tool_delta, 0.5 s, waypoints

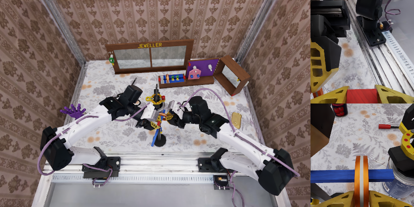R 32 748 361, -83 48 28, 32 0 95, 12. L -15 714 308, 82 49 -28, -32 -1 -95, 22. Camera 947, -3 86 50, 100 4 0

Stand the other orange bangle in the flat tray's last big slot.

R508514494501500500488 L500500500500499500520
